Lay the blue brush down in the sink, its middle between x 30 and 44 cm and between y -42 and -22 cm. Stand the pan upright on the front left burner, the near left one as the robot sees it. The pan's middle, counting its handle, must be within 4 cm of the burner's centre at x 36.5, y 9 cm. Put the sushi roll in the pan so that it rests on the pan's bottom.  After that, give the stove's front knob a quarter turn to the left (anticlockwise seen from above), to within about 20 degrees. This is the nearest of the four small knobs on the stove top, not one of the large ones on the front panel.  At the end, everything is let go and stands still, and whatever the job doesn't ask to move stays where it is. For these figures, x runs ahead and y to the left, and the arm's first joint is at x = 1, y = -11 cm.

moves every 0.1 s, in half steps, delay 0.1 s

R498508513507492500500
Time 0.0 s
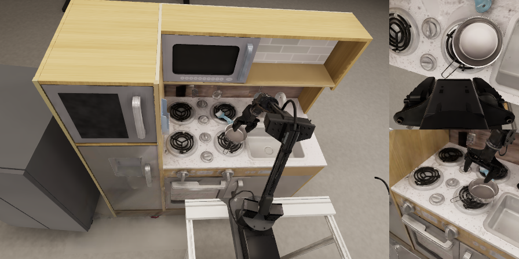C554 R558688383471595493407470479051

R495514531516484502500
R488536563533468499494
R483554594547454497494
R476568607549448494491
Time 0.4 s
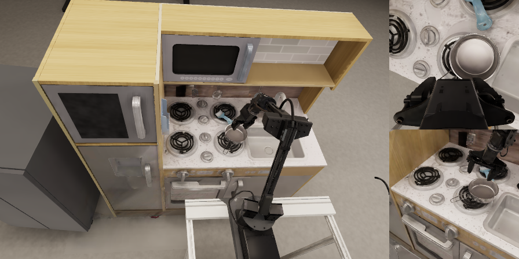C554 R557693390472596502412475459047

R474574613548448493494
R476568597535462493494
R480562577521476495500
R487544555512486497500
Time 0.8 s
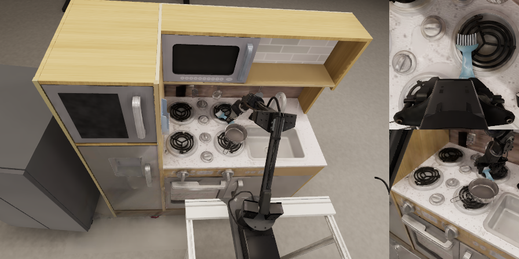C554 R553707411472594521431496428038

R490528540508494499500
R495512521506498499500
R499502512
R498498509
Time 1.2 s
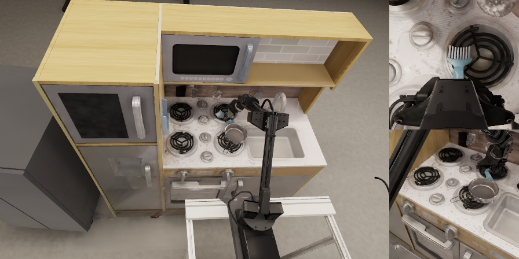C554 R552710415472594522432497426038

R498496509
R498498509
R498498509
R500498507
R499498504
R500498503
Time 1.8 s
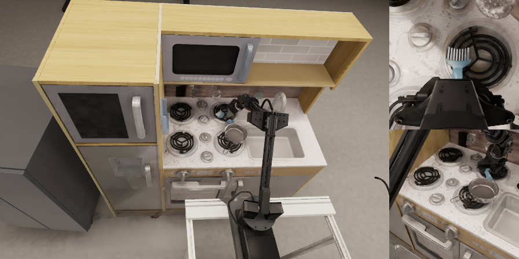C554 R552710416473593523433498426038

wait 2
R498510506
R496522509
R497530508500500500494
R494532505499500502494
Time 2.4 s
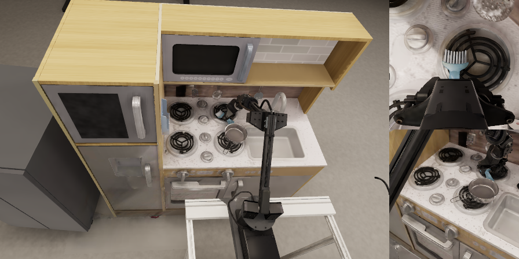C554 R552713418473593524433499426035

R498518503500500500465
R499508502500500500468
R498500499500500500482
R498500499500498500483
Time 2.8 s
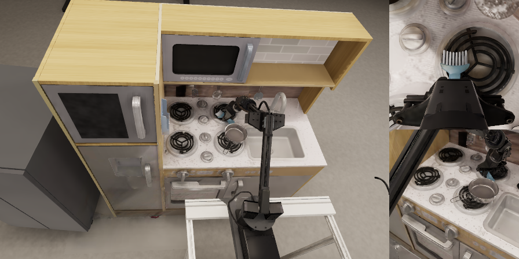C554 R552715418472593524433499426018

R498502499500498500483
R501490498
R504478495
R508456493499502502490
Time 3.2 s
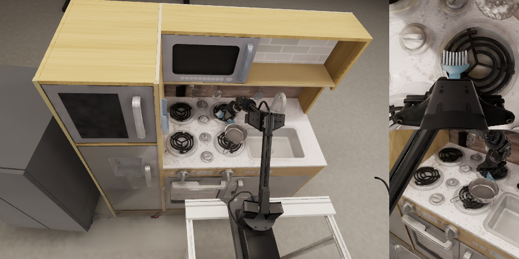C554 R552715418472593524433500426018

R513438492
R528442488500514500490
R541456485498526499490
R544474488498524499490
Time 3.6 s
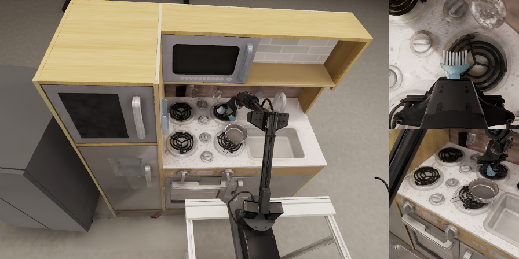C554 R553706416473593525429498430018

R538484493501518498490
R525490496501510498490
R515494496
R511496498
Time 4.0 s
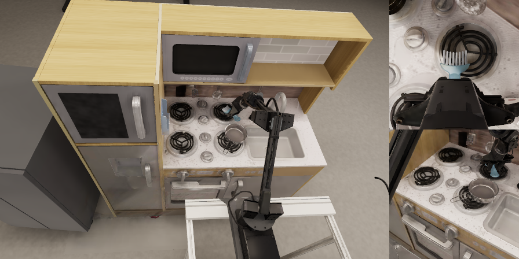C554 R556704416475593527424498435018

R510498497
R511498498
R507496500
R506498499
hold
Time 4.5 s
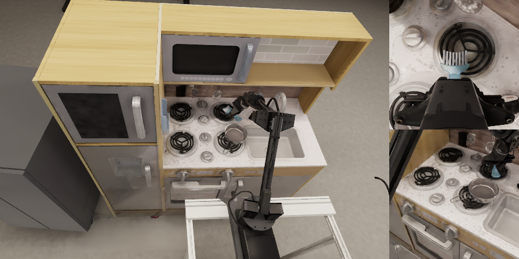C554 R558704416476593527424499435018

hold
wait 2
R509502492500506500490
R519500487498510499490
R547498470498522499490
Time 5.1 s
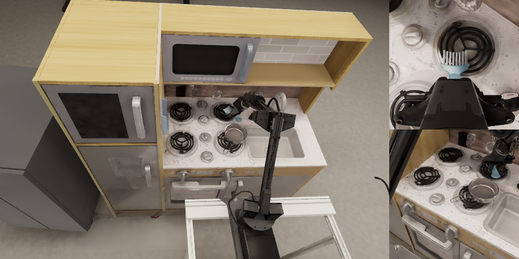C554 R559704414477593527422498438018

R571496458497534498490
R597496442497546498490
R613494434500552497490
R616514429498550499490
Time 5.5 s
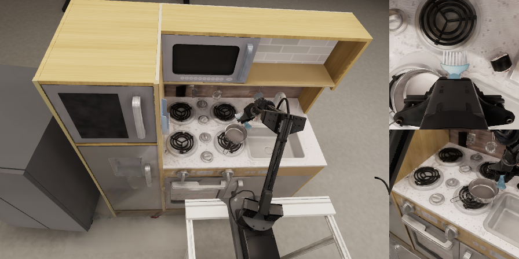C554 R574705404486595529408498462018

R617530432498548499490
R600562442498538499490
R581588450497530500490
R551608468494516501490
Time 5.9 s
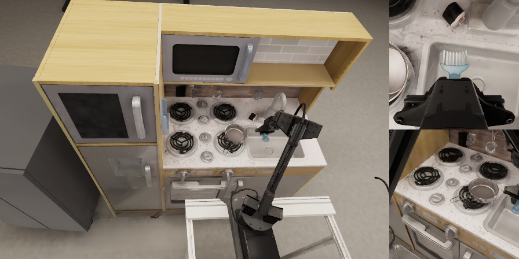C554 R592713395496594534401501487018

R527618477493508502490
R508600489495504504490
R502580497
R503554500
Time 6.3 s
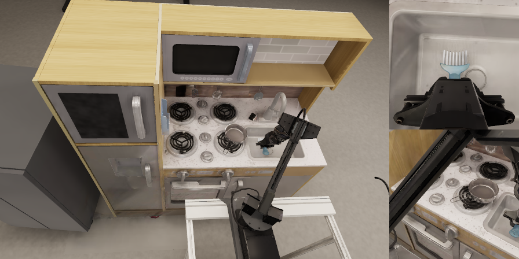C554 R595731392496595531400499490018

R501538498
R501520498498500499514
R502510501501500498513
R502504504501500498510
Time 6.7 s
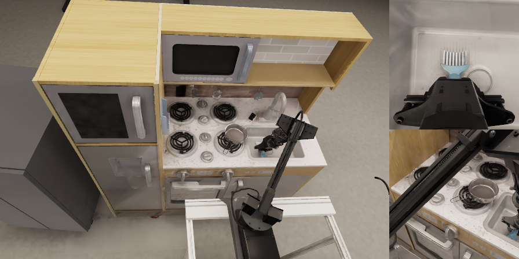C554 R595735391496595531400499490029

R500504503
R502504501
R500506500
hold
